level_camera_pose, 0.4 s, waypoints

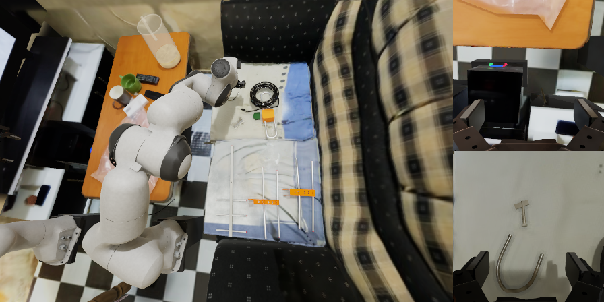R -58 868 612, 8 91 41, 98 0 -18, 70. L -912 621 215, 0 100 0, -1 0 -100, 85. Camera 1034, -10 95 28, 99 11 0
R485717403508591541598500482070 L272655304500600500499500400085

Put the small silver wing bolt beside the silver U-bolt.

R484714402507590543599500483070
